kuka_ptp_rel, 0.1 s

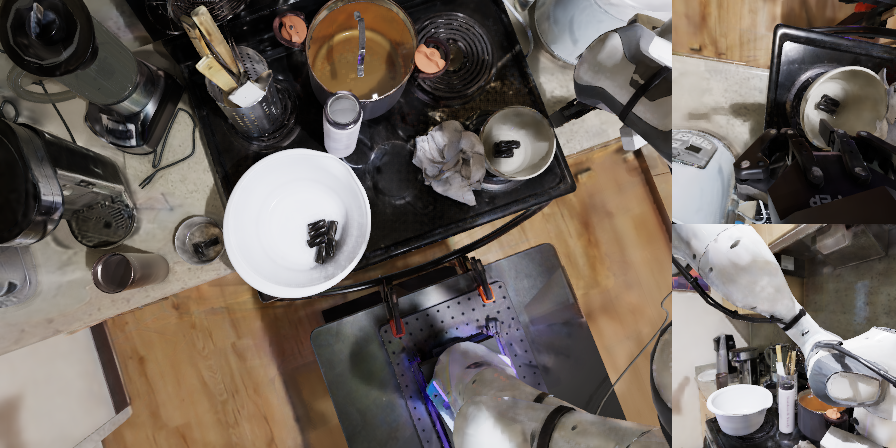R joints -35 15 -5 -123 7 134 -52, 428 -341 139, -2 11 -99, -11 99 12, 34. Camera 351 167 916, 6 -3 -100, -37 -93 0

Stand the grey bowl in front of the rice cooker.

PTP_REL {A1 -0.04, A2 1.06, A3 0.13, A4 -0.16, A5 0.24, A6 1.21, A7 -0.18}
GRIP(33.6)
